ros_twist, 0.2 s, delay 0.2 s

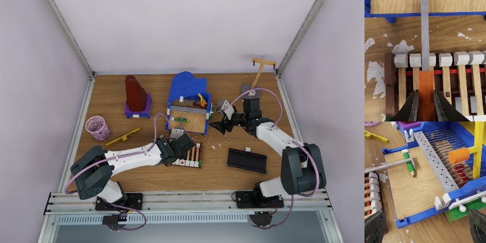R 339 -127 151, 40 76 -51, 88 -47 -2, 80. L 226 53 81, 53 -10 -84, -16 -99 1, 14. Camera -146 26 968, 50 0 -87, -1 -100 -1

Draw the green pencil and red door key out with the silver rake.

right_twist: {linear: {x: 0.000, y: 0.000, z: 0.000}, angular: {x: 0.00, y: 0.00, z: 0.00}}
right_gripper: {position: 0.080}
left_twist: {linear: {x: -0.022, y: 0.002, z: 0.002}, angular: {x: 0.01, y: 0.01, z: -0.02}}
left_gripper: {position: 0.000}
